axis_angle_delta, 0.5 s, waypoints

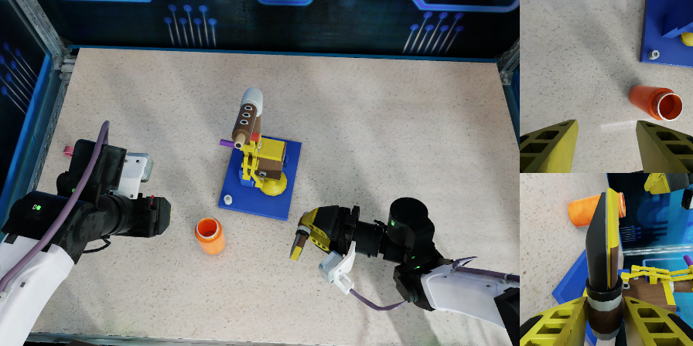R 270 -54 102, 28 93 -25, 24 18 95, 28. L 262 236 163, 36 -17 -92, -8 -99 15, 48. Camera 34 34 826, 43 1 -90, 4 -100 1

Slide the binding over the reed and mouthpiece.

right position: 0.0 0.0 0.0; gripper: 0.0
left position: 8.3 16.4 -5.5; rotation: 0.15 -0.96 0.23 18.4; gripper: 4.9
